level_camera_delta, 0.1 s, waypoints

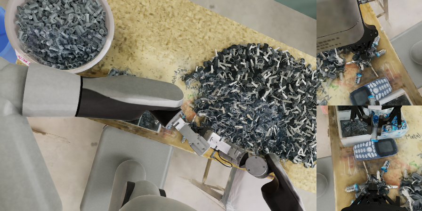R 283 760 -63, -54 74 40, 51 -8 85, 0. L 185 723 -3, 33 94 -9, -68 17 -71, 11. Camera 804, 19 98 4, 98 -19 0

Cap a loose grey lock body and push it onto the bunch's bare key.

R501504499500500500500 L499507487482478481489
